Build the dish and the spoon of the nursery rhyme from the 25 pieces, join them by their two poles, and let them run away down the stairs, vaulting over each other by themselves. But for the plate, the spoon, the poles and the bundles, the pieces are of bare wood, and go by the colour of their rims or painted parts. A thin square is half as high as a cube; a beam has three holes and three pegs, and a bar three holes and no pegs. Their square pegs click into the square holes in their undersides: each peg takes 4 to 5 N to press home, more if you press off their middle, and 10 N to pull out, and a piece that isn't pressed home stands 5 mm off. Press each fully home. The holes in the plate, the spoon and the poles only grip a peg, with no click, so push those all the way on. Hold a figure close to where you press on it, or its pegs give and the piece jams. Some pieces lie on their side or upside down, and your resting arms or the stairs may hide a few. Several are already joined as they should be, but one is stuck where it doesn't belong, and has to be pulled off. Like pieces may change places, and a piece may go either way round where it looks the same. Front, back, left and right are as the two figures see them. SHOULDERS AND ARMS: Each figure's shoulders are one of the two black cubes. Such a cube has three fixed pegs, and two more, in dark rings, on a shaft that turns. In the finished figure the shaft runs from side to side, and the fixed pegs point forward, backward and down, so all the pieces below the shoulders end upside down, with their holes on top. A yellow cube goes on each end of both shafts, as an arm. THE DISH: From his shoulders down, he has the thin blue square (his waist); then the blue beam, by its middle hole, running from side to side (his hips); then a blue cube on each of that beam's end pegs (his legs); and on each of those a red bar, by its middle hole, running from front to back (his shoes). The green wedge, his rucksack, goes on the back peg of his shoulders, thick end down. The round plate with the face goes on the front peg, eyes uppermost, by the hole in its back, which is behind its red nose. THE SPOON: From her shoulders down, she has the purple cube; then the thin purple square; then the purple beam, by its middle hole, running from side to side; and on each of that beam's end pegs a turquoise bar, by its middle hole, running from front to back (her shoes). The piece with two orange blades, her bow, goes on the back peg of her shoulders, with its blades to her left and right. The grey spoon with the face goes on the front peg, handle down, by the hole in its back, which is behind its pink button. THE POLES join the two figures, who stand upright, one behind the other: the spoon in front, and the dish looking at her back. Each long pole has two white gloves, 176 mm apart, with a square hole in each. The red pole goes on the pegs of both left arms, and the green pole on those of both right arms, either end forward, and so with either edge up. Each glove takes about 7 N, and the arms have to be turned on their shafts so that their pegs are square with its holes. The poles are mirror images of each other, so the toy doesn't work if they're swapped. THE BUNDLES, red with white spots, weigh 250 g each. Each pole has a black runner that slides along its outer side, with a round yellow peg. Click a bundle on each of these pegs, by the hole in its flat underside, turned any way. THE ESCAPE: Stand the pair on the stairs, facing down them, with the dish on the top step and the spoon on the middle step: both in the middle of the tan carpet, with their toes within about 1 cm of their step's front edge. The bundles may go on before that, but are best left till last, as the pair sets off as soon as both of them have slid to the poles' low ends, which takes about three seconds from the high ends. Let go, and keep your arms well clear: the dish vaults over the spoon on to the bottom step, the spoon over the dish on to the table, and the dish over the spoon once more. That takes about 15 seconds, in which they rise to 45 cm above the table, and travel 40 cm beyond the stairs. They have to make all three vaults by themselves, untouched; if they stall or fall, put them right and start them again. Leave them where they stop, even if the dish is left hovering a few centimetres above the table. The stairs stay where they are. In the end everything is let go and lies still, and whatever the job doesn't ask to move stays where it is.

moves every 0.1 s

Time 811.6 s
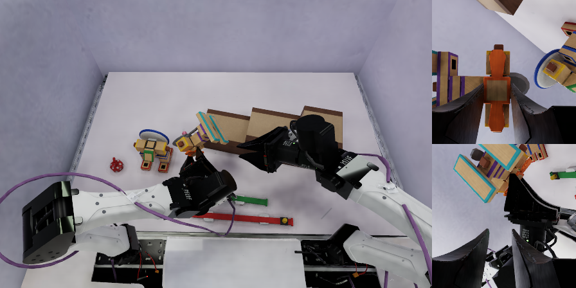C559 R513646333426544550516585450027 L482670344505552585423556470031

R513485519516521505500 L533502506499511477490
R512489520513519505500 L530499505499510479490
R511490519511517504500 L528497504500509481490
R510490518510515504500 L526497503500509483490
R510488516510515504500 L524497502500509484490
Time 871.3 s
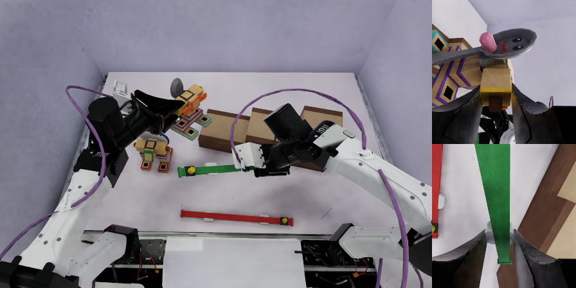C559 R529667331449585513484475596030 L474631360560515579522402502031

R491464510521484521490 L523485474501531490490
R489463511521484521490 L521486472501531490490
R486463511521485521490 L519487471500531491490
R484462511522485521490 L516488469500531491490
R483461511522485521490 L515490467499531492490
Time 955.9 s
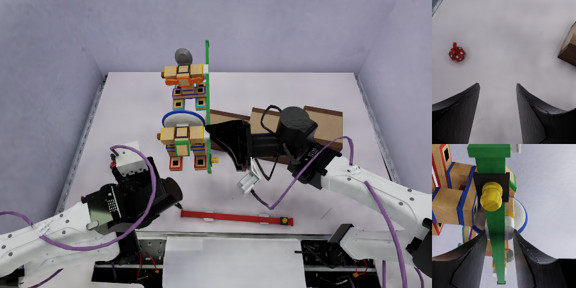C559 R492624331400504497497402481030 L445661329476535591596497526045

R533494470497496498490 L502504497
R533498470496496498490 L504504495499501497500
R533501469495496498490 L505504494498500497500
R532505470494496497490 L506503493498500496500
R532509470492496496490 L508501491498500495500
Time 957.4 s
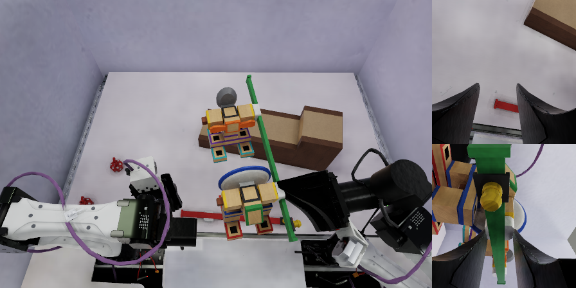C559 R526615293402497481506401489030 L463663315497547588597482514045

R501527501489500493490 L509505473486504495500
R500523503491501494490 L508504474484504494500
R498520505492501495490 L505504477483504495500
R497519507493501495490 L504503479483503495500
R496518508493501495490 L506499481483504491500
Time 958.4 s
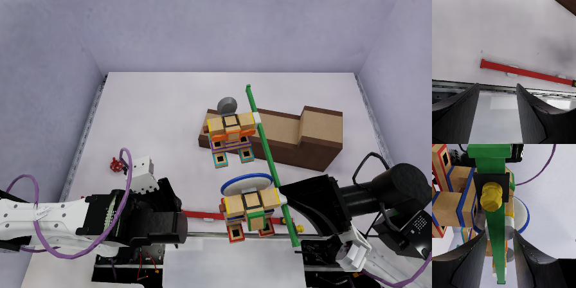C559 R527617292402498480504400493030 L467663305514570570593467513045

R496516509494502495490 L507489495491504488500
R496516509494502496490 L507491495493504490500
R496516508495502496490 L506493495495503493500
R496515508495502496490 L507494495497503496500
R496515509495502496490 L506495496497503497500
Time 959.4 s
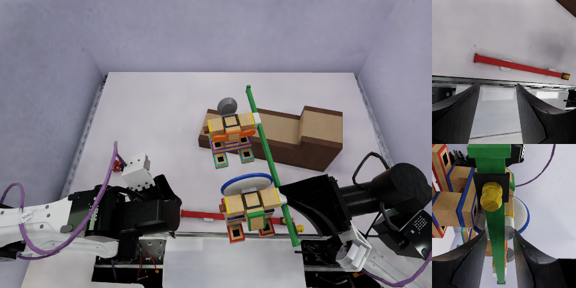C559 R527617292402498480504400494030 L468662305521572566591461513045

R496515510495502496490 L504495497498501497500
R496515509495502496490 L504495497498501497500
R496515509495502496490 L504495497498501497500
R496515508495502496490 L504495497498501497500
R496515509495502496490 L504495497498501497500
R496515509495502496490 L505487500497501490500
R496515509495502496490 L506480503496501483500
R496515509495502496490 L506472508497501477500
R496515508495502496490 L507467509500503474500
R496515509495502496490 L512465509502506474500
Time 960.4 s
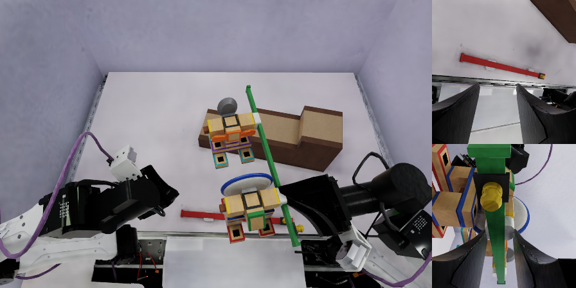C559 R527617292402498480504400494030 L466655308533568565580443520045

R496515509495502496490 L517465510504508475500
R496515509495502496490 L523469511505510476500
R496515508495502496490 L526470512507512476500
R496515508495502496490 L530473512507514477500
R496515509495502496490 L532477513506516478500
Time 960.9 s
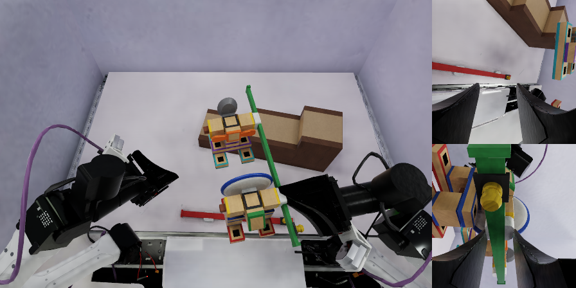C559 R527617292402498480504400494030 L469645315548555568562424518046

R496515509495502496490 L534477514506517478500
R496515509495502496490 L534476516506518477500
R496515509495502496490 L533474517505519477500
R496515509495502496490 L531472518505520476500
R496515509495502496490 L527468518506521475500
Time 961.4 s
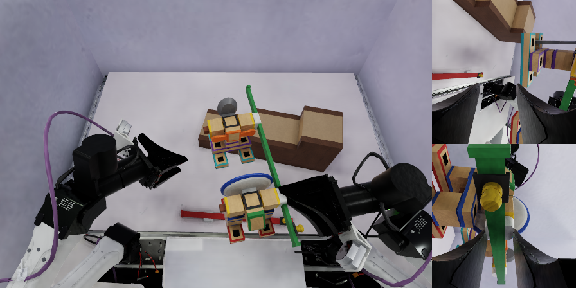C559 R527617292402498480504400494030 L476639323565541563544411513046

R496515508495502496490 L525466516507522474500
R496515508495502496490 L521462512507523474500
R496515508495502496490 L518461509507524474500
R497514509495502496490 L514461505507526476500
R497513509496502496490 L511464502507527478500
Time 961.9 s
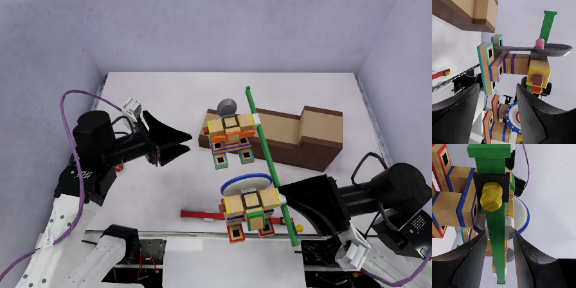C559 R527619292402498480503400495030 L481629333584520551520402506046

R497512508496502497490 L508473496506522483500
R497510506497501497490 L506476492505523485500
R497508505497501498490 L503480491504524487500
R498507505498501498490 L502481490505521490500
R498507505498501498490 L504487492504520492500
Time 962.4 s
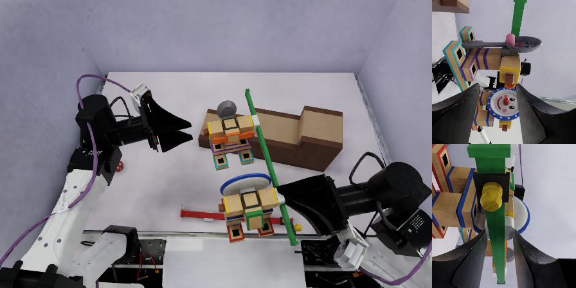C559 R526620292402499480502400496030 L483624336594506533505400505046

R498507505498501498490 L506489490503518494500
R498507505498501498490 L505489488504515495500
R498507505498501498490 L507492490504511497500
R498507505498501498490 L508493491504508498500
R498507505498501498490 L510495492503507498500
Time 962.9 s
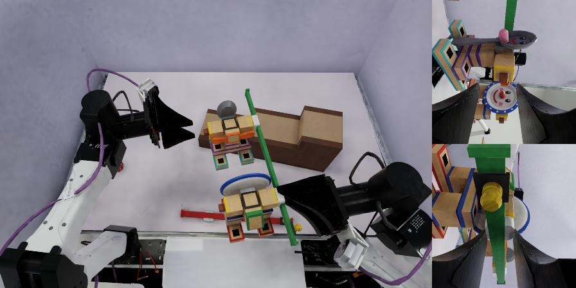C559 R526620292402499481502400496030 L485622336597502523501400503046

R498507505498501498490 L509496493502506499500
R498506504 L506497495502504499500
R498505503 L503497495502503499500
R499503502 L502496496502502499500
L502496496502502499500
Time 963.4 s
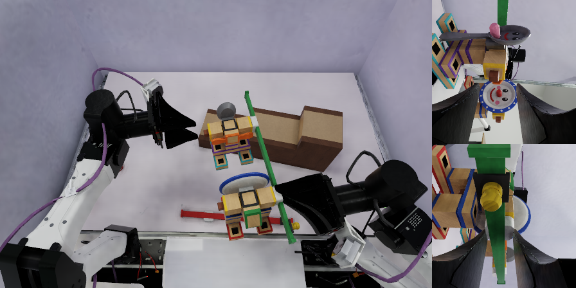C559 R526621294402500481500400499030 L486622335598501520500400503046

L501497496502502499500
L501497496502502499500
L501497496502502500500
L501498496
L501498496
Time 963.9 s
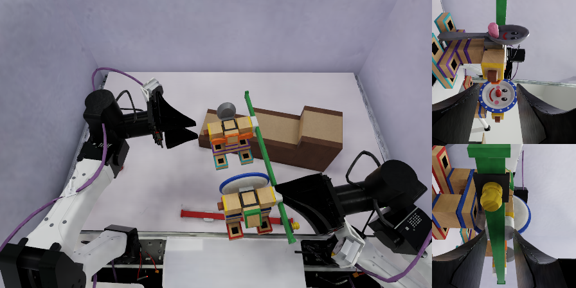C559 R526621294402501481500400498030 L486621335598501520500400503046

L501498496
L501498496
L501498496
L501498496
L501498496
L501498497
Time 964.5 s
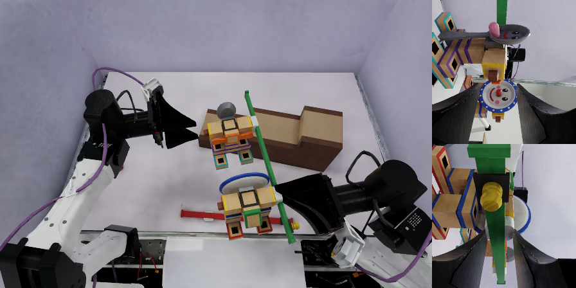C559 R526621294402501481500400498030 L486621335598501520500400502046

L501498497
L500499498
hold
hold
hold
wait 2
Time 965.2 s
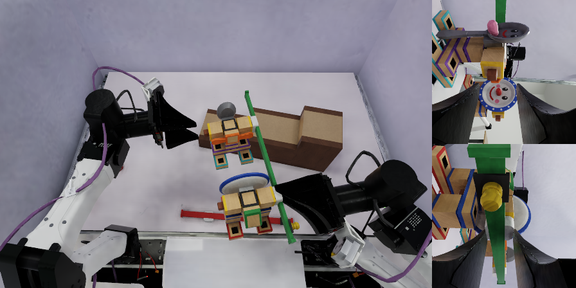C559 R526621294402501481500400498030 L486621334598500519500400501046

hold
hold
hold
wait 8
L506504497500500496535
L511509494500500493535
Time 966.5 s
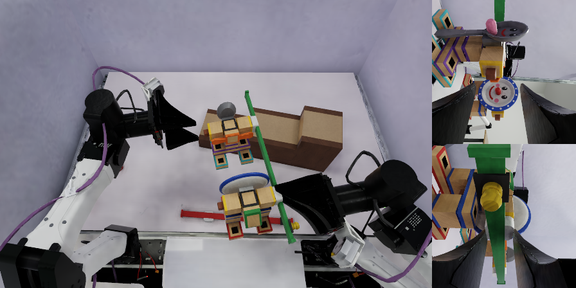C559 R526621294402501481500400498030 L487621333598499517499400501067

L511510495500500494525
L508508498499498496500
L504499503501496497500
L503500504501496498500
L509501505500497498500
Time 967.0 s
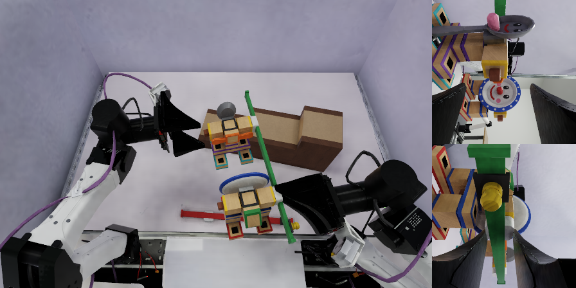C559 R526621294402501481500400498030 L490622332599496515496400500080

L513502506499497499500
L512503506498497499500
L512503509498496499500
L510502511499495499500
L511501510499496499500
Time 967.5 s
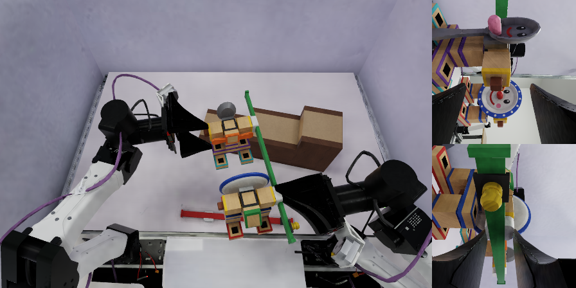C559 R526621294402501481500400498030 L494623331599496515495400502080

L509500509500496499500
L508498509501496499500
L509497509501496499500
L508497509502496499500
L507498508502496500500
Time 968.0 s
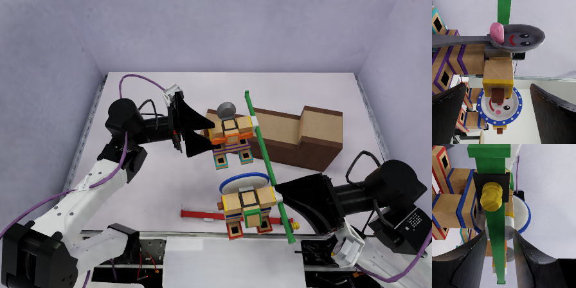C559 R526621294402501481500400498030 L497623332599496515495400503080

L506498508502496500500
L504498507502496500500
L503499507501497500500
L502501507500497500500
L502502506499497500500
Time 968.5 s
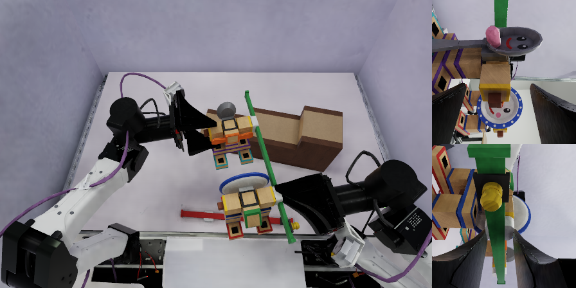C559 R526621294402501481500400498030 L498623332599495515495400501080

L502501506499497500500
L501501505500497500500
L501501505500497500500
L501501505500497500500
L501501505500497500500
L501501505500497500500
L501501504
L501501503
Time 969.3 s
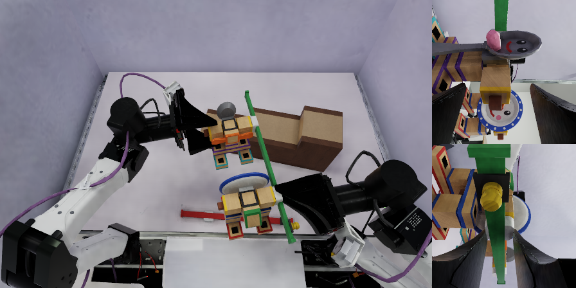C559 R526621294402501481500400498030 L499623333598495518495400500080

L501501502
hold
hold
hold
hold
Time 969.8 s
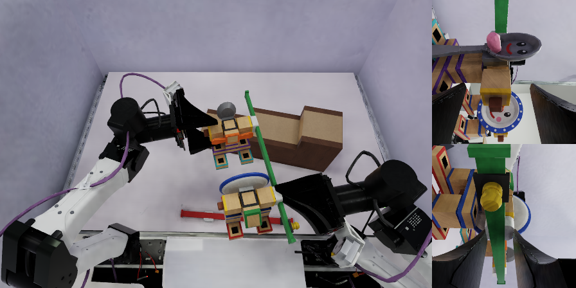C559 R526621294402501481500400498030 L499623334598495519495400500080

L500501500499500500460
L500500500499500500460
L500500499499500500460
L500500499500500500460
L500499499500500500463
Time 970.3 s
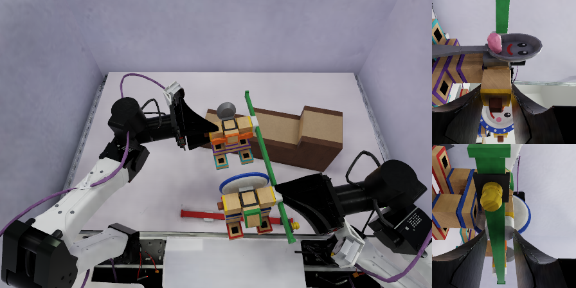C559 R526621294402501481500400498030 L499623334598496519495400501031

L500499499500500500470
L500499499500500500470
L500499499500500500471
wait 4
R500500500500500500537
R500500500500500500537
R500500500500500500535
R500507500495500497500 L499497499
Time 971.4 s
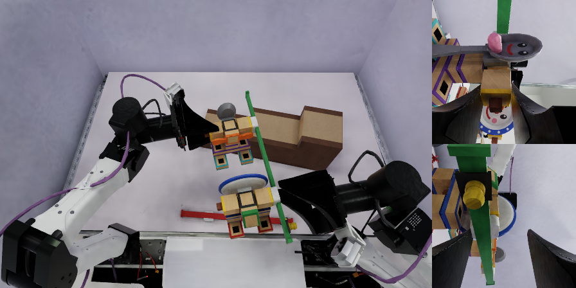C559 R526619294402498481503400492067 L499624334598497519496400503031

R500509500494500496500 L499496498
R500509500494500496500 L499496498
R500510500494500496500 L499496498
R500510500493500496500 L499496498
R500510500493500496500 L499496498
R502509502492500496500 L499496499
R504508504491500496500 L499496499
R506505508487501496500 L499496499
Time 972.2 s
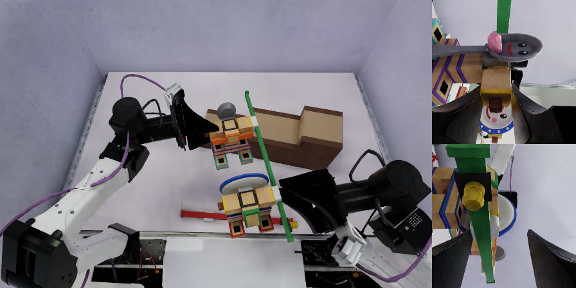C559 R527619295402498482503400493067 L499624335598497520496400503031

R506502511483502497500 L499496498
R505498515477502497500 L499496497
R504496518472502496500 L499497497
R502496521468502496500 L494494495503503499490
R501495522466502496500 L489491493505504499490
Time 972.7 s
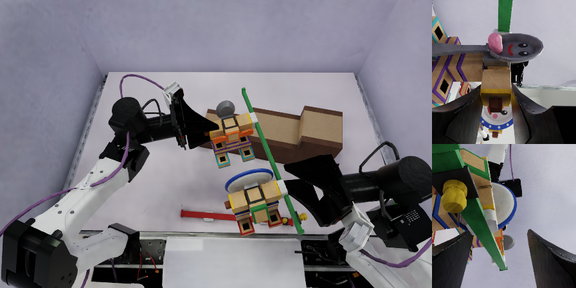C559 R529617301401496487503401512067 L499624336598496522496400502031

R501493520465502497500 L482491485507505498490
R502491519466502497500 L478491476508507498490
R503491517466502497500 L487501470504511500490
R503492516465501497500 L497515467498514503490
R502498514462500497500 L504520477493512504490
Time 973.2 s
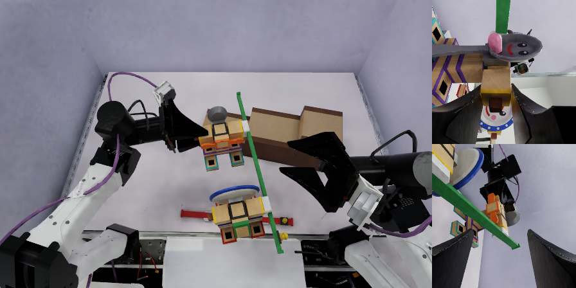C559 R531611308401491493506407536067 L494622330599494514495400494031

R502502514459499496500 L504522486490508504490
R502503513459499497500 L502518493490504503490
R502502512459498497500 L501514497490502502490
R502503511459498498500 L500511499491500502490
R502503511458498498500 L500510500491500502490
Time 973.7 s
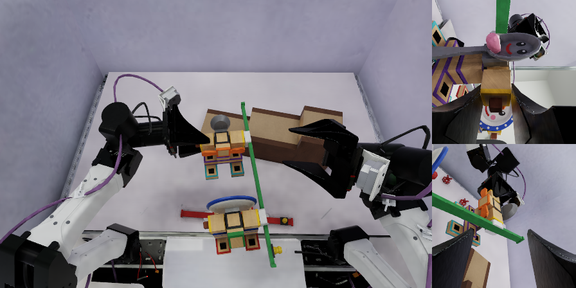C559 R532608313401489497507422562067 L494624327600496509497400495031

R502502510458498499500 L500510500491500501490
R502501509459498499500 L500508500492500501490
R502502509459497500500 L500508500492500501490
R503502509459497500500 L500507500492500501490
R503503508458497500500 L500507500492500501490
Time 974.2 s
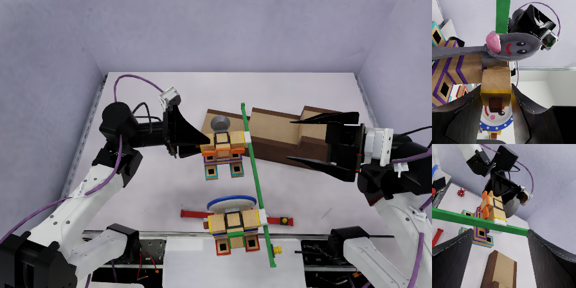C559 R534607317401486500508445583067 L494625327600497509497400496031

R503503507458497500500 L500507500492500501490
R503503504459496501500 L500507500492500501490
R503504503460496501500 L500507500492500501490
R500511501470496500500 L500507500493500501490
R498516499478496500500 L500506500494500500490
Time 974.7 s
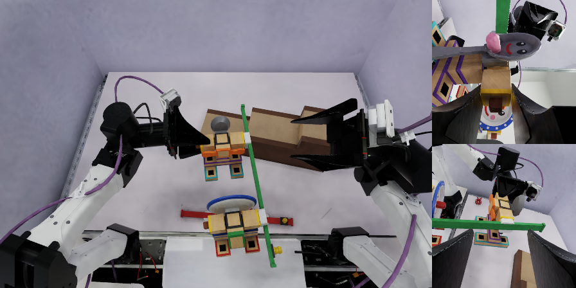C559 R535607318401484501507468594067 L494626327600498509498400499031

R497519497485497499500 L500504500495500500490
R496522499491498499500 L500502500496500500490
R495522500495499498500
R494521500499499497500
R495519502495499497500
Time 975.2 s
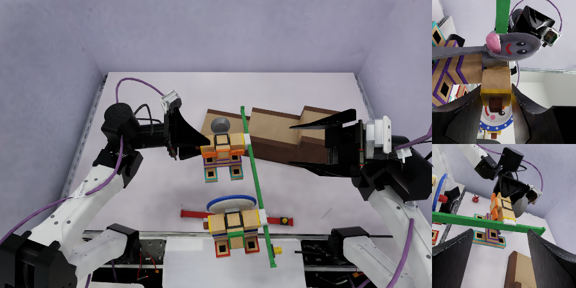C559 R534609315401484499506457590067 L494627327600498509498400501031

R495521505495500497500
R495523506497500497500
R494525507495500496500
R495523508491499496500
R496520508487499497500
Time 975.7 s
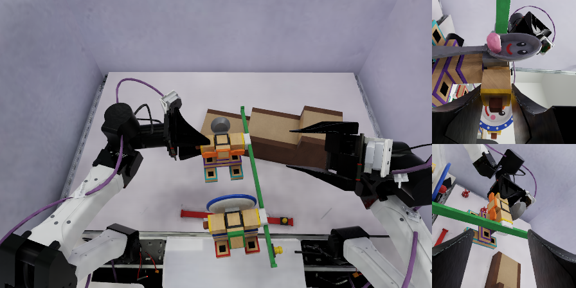C559 R534610313401485497506441581067 L494627327600498509498400503031

R497520509483499497500
R497520509481499497500
R497520509481499497500
R496519509481499497500
R497519509481499497500
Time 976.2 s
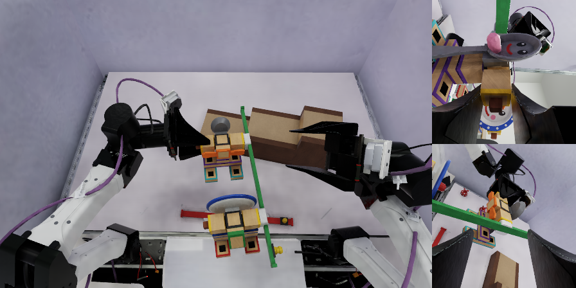C559 R534610313401486497506440580067 L494627327600498509498400503031

R497519509480499497500
R497519508480499497500
R497519508480499497500
R497519508480499497500
R497519508480499497500
R497519508480499497500
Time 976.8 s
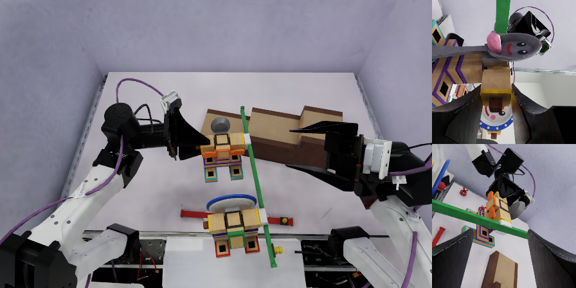C559 R534610313401486497507439579067 L494627327600498509498400503031

R497519508480499497500
R497519507480499497500
R497518507480499497500
R497518507479499497500
R497518507480499497500
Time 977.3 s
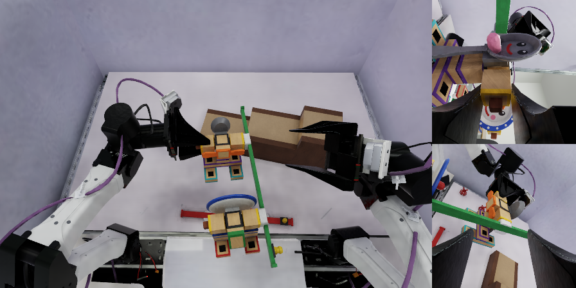C559 R534610314401486497507440580067 L494627327600498509498400503031

R497518507480498497500
R497518506480498497500
R497518506480498497500
R497518507480499497500
R497518507480499497500
